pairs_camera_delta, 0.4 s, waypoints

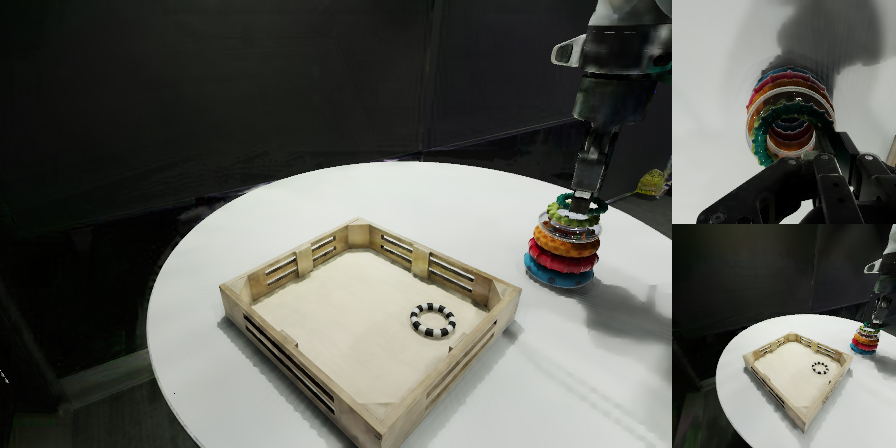R 338 -30 514, 5 88 48, -60 41 -68, 11. Camera 376, -4 -87 -49

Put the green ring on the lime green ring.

position x=-4 y=+2 z=+8 rotation rx=+0.4 ry=+0.1 rz=+0.4 grip=-11
